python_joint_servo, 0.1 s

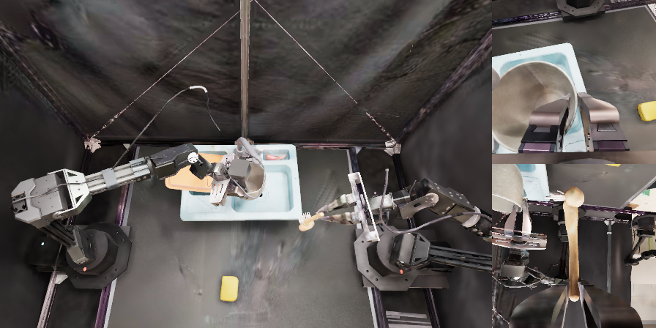R joints -25 -48 35 -144 -51 -42, 31 -177 378, -9 89 -45, -99 -13 -5, 8. L joints 28 6 7 147 -53 -128, 141 -6 220, -18 -64 -75, -97 24 3, 6. Camera -174 3 1055, 44 -1 -90, 1 -100 1
right.servo_j([-0.430, -0.832, 0.603, -2.511, -0.886, -0.737])
right.gripper.move(0.008)
left.servo_j([0.484, 0.105, 0.123, 2.565, -0.931, -2.231])
left.gripper.move(0.006)

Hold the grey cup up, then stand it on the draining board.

right.gripper.move(0.000)
left.servo_j([0.488, 0.013, 0.211, 2.539, -0.995, -2.143])
left.gripper.move(0.000)
